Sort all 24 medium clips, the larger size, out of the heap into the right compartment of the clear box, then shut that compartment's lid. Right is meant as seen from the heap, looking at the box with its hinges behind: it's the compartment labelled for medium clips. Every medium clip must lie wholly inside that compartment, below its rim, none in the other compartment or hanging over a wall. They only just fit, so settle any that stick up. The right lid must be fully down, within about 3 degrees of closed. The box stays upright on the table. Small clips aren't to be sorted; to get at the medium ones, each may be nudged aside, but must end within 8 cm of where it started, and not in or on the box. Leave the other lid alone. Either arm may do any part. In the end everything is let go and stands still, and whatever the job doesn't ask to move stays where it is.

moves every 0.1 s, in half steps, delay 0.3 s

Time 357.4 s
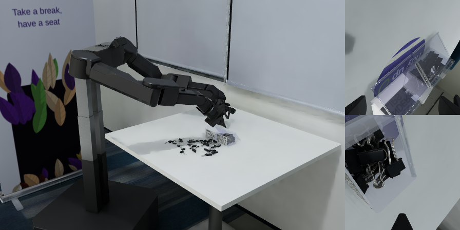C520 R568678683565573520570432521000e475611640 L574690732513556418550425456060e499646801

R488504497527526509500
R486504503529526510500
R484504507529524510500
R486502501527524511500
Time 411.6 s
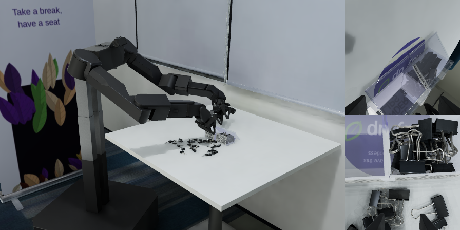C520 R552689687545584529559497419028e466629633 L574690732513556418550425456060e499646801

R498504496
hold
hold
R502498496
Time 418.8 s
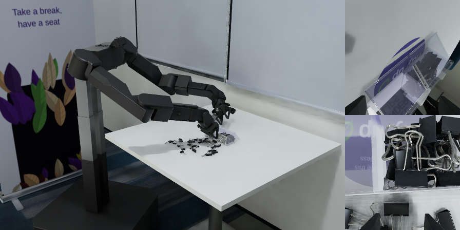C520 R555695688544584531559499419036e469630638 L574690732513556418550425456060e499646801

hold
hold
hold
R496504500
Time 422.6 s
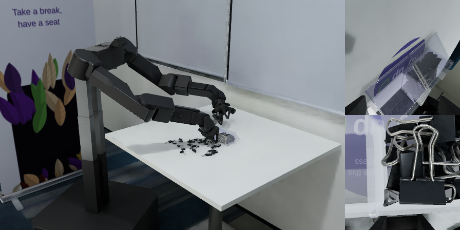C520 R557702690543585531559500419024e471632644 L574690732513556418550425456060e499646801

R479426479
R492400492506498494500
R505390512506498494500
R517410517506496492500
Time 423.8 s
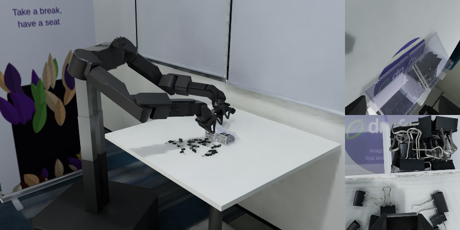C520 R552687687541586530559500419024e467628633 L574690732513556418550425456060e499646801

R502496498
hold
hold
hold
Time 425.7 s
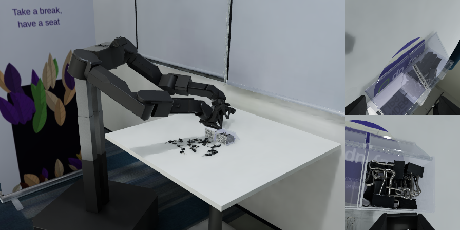C520 R562682688564573524564466431024e469625635 L574690732513556418550425456060e499646801

R502504502
hold
hold
hold
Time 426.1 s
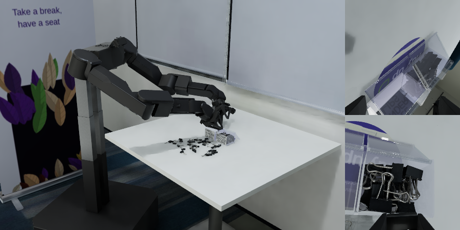C520 R563683688565573523564465432024e470625636 L574690732513556418550425456060e499646801

hold
hold
hold
hold
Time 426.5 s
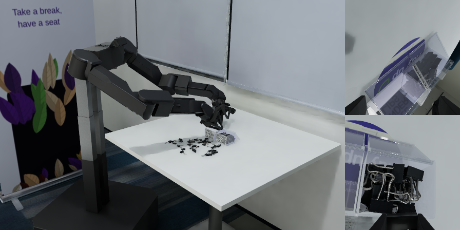C520 R563683688565573523564464432024e470624637 L574690732513556418550425456060e499646801

hold
R528500504506506498500
R557500509514512497500
R571508510516516499500
R574512504514518499500
R545514486508516502500
R517510475502512502500
R501504476
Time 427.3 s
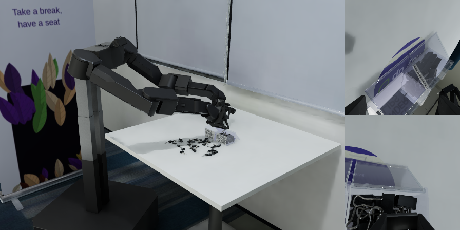C520 R573684692568569525560468427024e475624646 L574690732513556418550425456060e499646801

R499504480
R499504486
R499504490
R502512492
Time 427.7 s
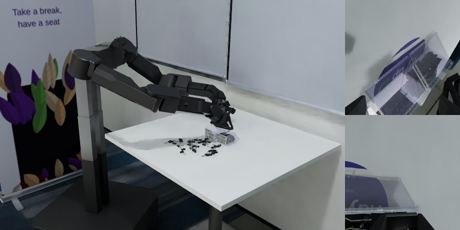C520 R577685693569569523557469424024e477623654 L574690732513556418550425456060e499646801

R506520494
R506520498
R503516512
R501510516500498502514
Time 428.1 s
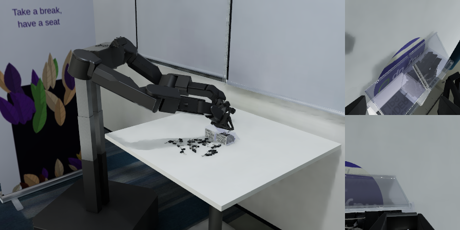C520 R578685690569568523556469423024e477623654 L574690732513556418550425456060e499646801

R499506510500498502505
R498502506
R497502510
R496494506
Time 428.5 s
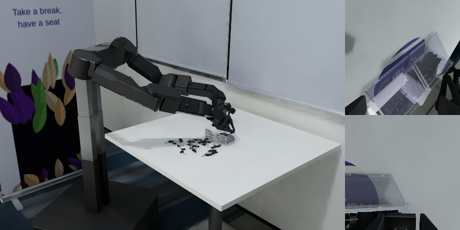C520 R579687690569569523555470422030e478623656 L574690732513556418550425456060e499646801

R492488506
R488478501
R481474489
R469468488494490498500
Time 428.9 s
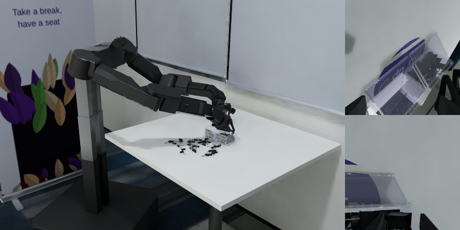C520 R578687690568569523556470423028e478623655 L574690732513556418550425456060e499646801

R458464494486482499500
R464474502478474499500
R476482507474468499500
R484492503470468500500
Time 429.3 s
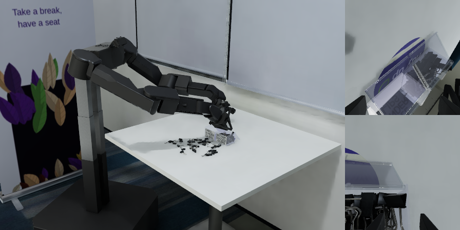C520 R573683687567571522558468425028e475622647 L574690732513556418550425456060e499646801

R484496501470470502500
R482500497472470502500
R484498495472470502500
R482500493472470504500
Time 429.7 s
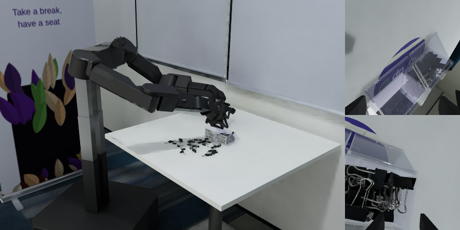C520 R568681686561577521574456448028e475617642 L574690732513556418550425456060e499646801

R485498491474468501500
R486498493474468501500
R484500493474470503500
R484502495474468503500
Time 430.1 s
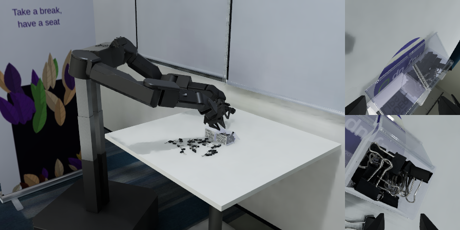C520 R564682685555581520582451472028e476611642 L574690732513556418550425456060e499646801

R486502499476466503500
R484502505478466503500
R486502503476466503500
R484504499476464503500
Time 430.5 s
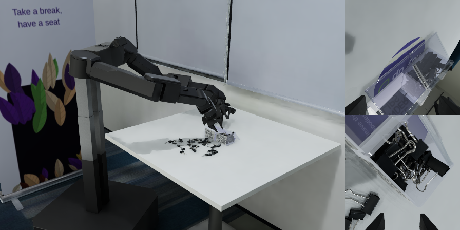C520 R560683682547586518587451504028e478604644 L574690732513556418550425456060e499646801

R484504501478464503500
R480506503478464505500
R480508503480464505500
R480508507480462505500
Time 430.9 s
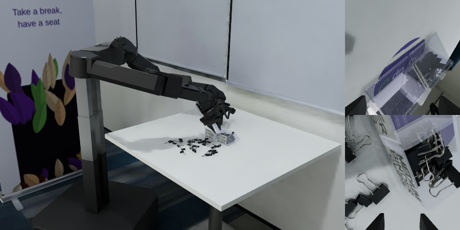C520 R558684681542589516585455528028e480600648 L574690732513556418550425456060e499646801

R480508503480462507500
R480508505482462507500
R482510503482462505500e500502504
R486508505488476503500e497514490
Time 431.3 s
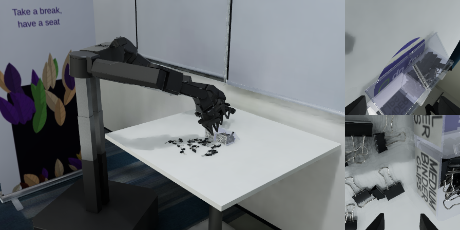C520 R553686680532594514574466558028e481596652 L574690732513556418550425456060e499646801

R491510521504492504500
R485528511500490506500
R490528501496490504500
R494524498494490502500e500526498
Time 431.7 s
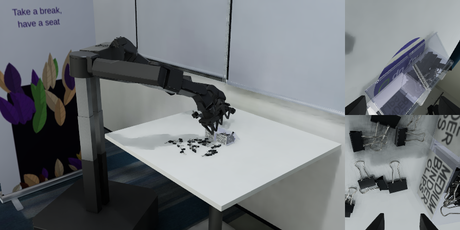C520 R552685680529595512563472573028e481595653 L574690732513556418550425456060e499646801

R496522502494488502500e500528498
R491520519504494504500
R496512504
R500504504
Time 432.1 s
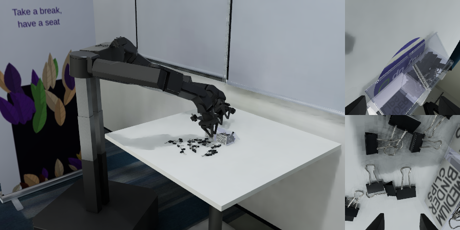C520 R551689679526596510557476578028e481598653 L574690732513556418550425456060e499646801

R500502504
R500502504
R500502504
R500502504
R500502504
R498504504
R498504504
R498502504
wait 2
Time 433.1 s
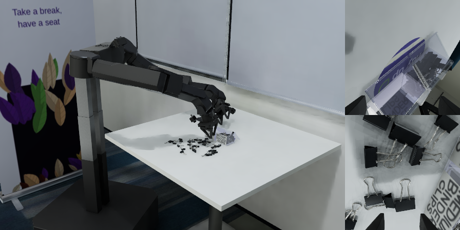C520 R551691680526596510557476579028e481599653 L574690732513556418550425456060e499646801

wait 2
R506510502490502493494
R512520503479504487494
R507530516479504487500
R507530514481504489500
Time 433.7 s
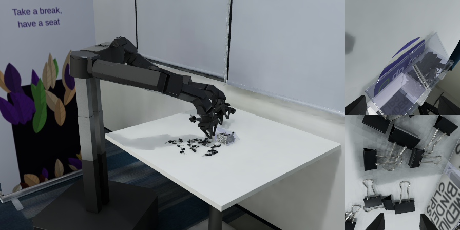C520 R552691679530595507557477579026e482601655 L574690732513556418550425456060e499646801

R504520504488502495500
R508512494494502496500e498524502
R507510490e498522496
R500520496506506502500
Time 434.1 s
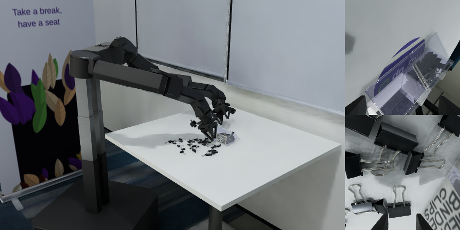C520 R554696682537593495556482581022e482604659 L574690732513556418550425456060e499646801

R501520490
R505516490
R506512496
R502508498
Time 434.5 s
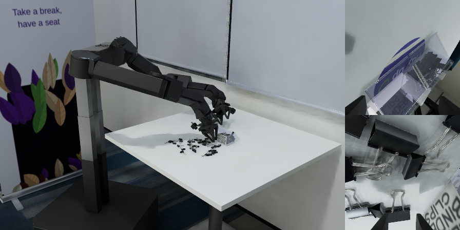C520 R555698681538592493556483581022e482608660 L574690732513556418550425456060e499646801

R500506492
R497504490
R498504492
R498504492
